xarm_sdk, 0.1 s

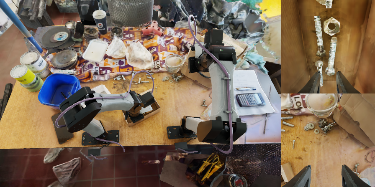R 250 -257 275, 47 0 -88, 0 -100 1, 37. L 110 43 26, 8 3 -100, -91 -40 -8, 19. Camera -179 25 874, 45 -3 -89, -7 -100 0
right.set_servo_cartesian([249.6, -257.3, 275.4, 179.6, -27.9, 0.2])
right.set_gripper_position(350)
left.set_servo_cartesian([110.0, 43.1, 25.7, -175.3, -0.3, -66.1])
left.set_gripper_position(183)

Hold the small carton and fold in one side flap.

right.set_servo_cartesian([249.8, -257.1, 275.6, 179.6, -27.9, 0.2])
right.set_gripper_position(357)
left.set_servo_cartesian([117.0, 34.7, 30.7, -174.3, -2.5, -65.6])
left.set_gripper_position(254)
